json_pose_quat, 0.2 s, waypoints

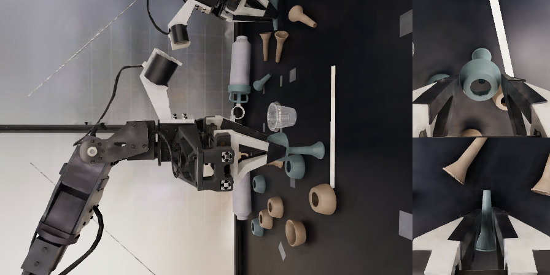R 157 -196 23, 7 34 -94, 99 -17 1, 9. L 33 23 68, 0 -3 -100, -97 26 0, 36. Camera -311 7 198, 99 2 -14, -14 0 -99
{"right": {"position": [0.157, -0.196, 0.023], "rotation": [0.111, -0.753, -0.634, -0.137], "gripper": 0.009}, "left": {"position": [0.033, 0.023, 0.068], "rotation": [0.009, 0.610, -0.793, 0.010], "gripper": 0.036}}

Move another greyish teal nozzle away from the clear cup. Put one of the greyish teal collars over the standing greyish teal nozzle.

{"right": {"position": [0.157, -0.197, 0.017], "rotation": [0.112, -0.752, -0.636, -0.135], "gripper": 0.000}, "left": {"position": [0.032, 0.027, 0.061], "rotation": [0.001, 0.612, -0.791, -0.002], "gripper": 0.026}}
